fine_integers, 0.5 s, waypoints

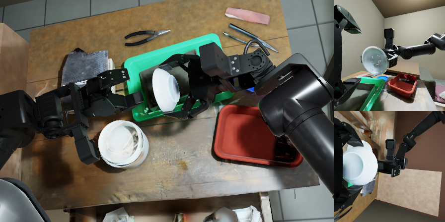R 403 -60 169, 0 98 -19, 100 1 7, 97. L 420 -27 191, 22 -97 -7, -4 6 -100, 107. Camera 119 -219 848, 33 20 -92, -7 -97 -23
40340,-5993,16872,-13149,-14068,-11621,9745,41971,-2696,19073,-2752,21818,-20454,10740

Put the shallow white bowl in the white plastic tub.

42720,-6361,19272,-12115,-11678,-13014,9112,42157,-2910,19273,-1788,21368,-20613,10696
